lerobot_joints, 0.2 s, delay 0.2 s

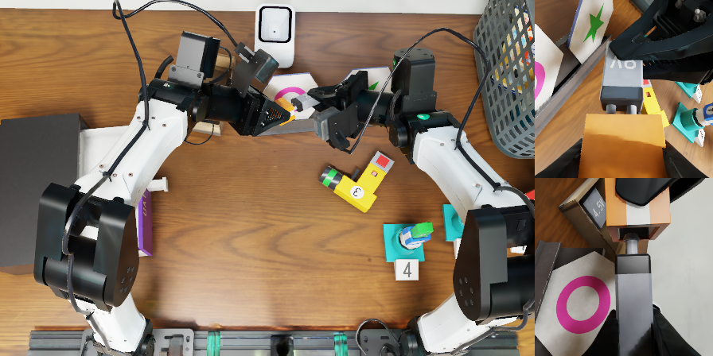R joints 7 103 66 -3 -50 -101, 431 -66 183, 40 82 -42, 49 20 85, 18. L joints -16 107 81 -28 51 9, 396 3 189, 14 -84 -52, -72 -44 53, 39. Camera 26 34 900, 33 -2 -94, 0 -100 2
{"right_j1.pos": 6.6, "right_j2.pos": 102.7, "right_j3.pos": 65.9, "right_j4.pos": -3.1, "right_j5.pos": -49.9, "right_j6.pos": -100.6, "right_grip.pos": 18, "left_j1.pos": -16.0, "left_j2.pos": 107.5, "left_j3.pos": 80.9, "left_j4.pos": -28.1, "left_j5.pos": 51.1, "left_j6.pos": 8.6, "left_grip.pos": 39}

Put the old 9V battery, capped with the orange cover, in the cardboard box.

{"right_j1.pos": 6.6, "right_j2.pos": 102.1, "right_j3.pos": 65.7, "right_j4.pos": -2.9, "right_j5.pos": -49.8, "right_j6.pos": -100.5, "right_grip.pos": 0, "left_j1.pos": -16.0, "left_j2.pos": 107.5, "left_j3.pos": 80.9, "left_j4.pos": -28.1, "left_j5.pos": 51.1, "left_j6.pos": 8.6, "left_grip.pos": 0}
